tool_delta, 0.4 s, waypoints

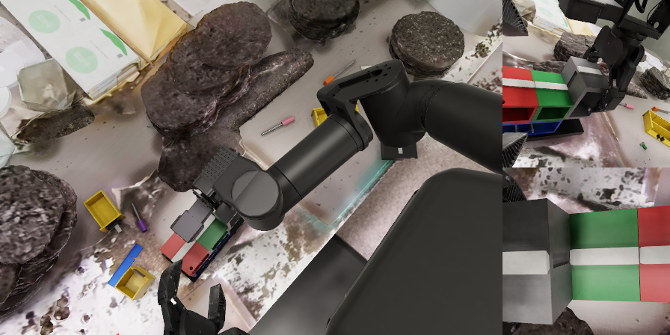R -49 850 207, 5 100 7, -77 0 63, 88. L -107 780 45, 1 48 88, 61 69 -38, 108. Camera 946, 0 95 31, 100 0 0

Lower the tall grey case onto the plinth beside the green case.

R500500504500500500493 L500500500500500500499
